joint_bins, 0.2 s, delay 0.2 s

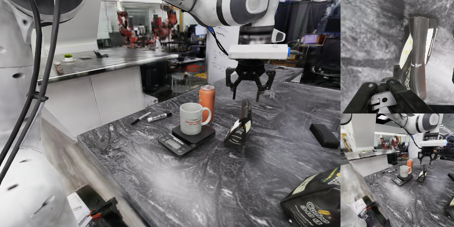R joints -3 10 -17 -96 4 107 -40, 586 -196 166, 1 0 -100, -31 95 0, 67. Camera 9 -376 397, 66 60 -45, 65 -76 -4

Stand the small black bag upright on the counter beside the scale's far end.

128 128 128 130 128 127 128 254
